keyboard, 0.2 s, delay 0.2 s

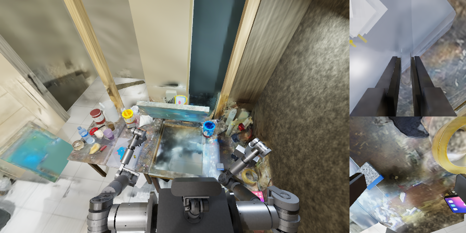R 479 1081 472, 3 100 0, 73 -2 -68, 80. L -356 1181 692, -8 98 16, 81 -3 58, 9. Camera 1243, -2 75 66, 100 3 0

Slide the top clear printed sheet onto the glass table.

L> r1 x9
